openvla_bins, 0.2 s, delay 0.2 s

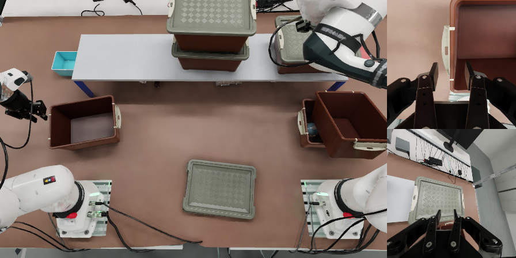R 414 -333 741, 51 -15 85, 83 -17 -53, 39. L -618 -42 929, 11 46 88, 98 -20 -2, 41. Camera 1036, -3 -32 -95

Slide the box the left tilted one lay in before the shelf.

128 128 128 128 128 128 114 130 136 143 128 128 128 118
